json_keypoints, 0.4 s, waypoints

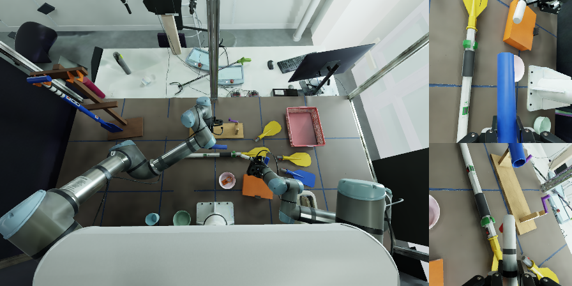R 387 -259 200, 62 18 -77, 77 -33 55, 22. L 473 26 249, -55 -8 -83, -83 -7 56, 29. Camera 152 -4 1276, 32 0 -95, -2 -100 -1
{"right": {"points": [312.3, -279.9, 291.8, 370.5, -252.0, 188.6, 402.6, -265.8, 211.4]}, "left": {"points": [539.1, 35.7, 349.1, 452.5, 24.4, 263.1, 493.1, 28.1, 235.8]}}

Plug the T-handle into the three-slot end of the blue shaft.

{"right": {"points": [359.7, -252.4, 273.5, 449.7, -207.8, 207.1, 461.2, -210.8, 223.9]}, "left": {"points": [538.2, 32.8, 348.9, 463.4, 22.5, 255.1, 479.9, 24.0, 243.9]}}
